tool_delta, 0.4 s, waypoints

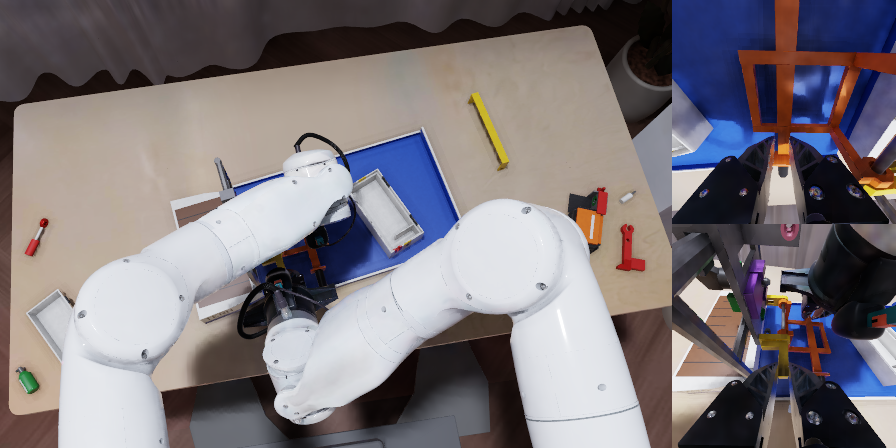R -84 909 208, -21 72 67, 95 -2 31, 12. L -70 955 361, -17 94 28, -95 -8 -31, 14. Camera 999, 0 95 32, 100 0 0

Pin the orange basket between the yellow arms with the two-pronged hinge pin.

R500500500500500500488 L501505510484498505486
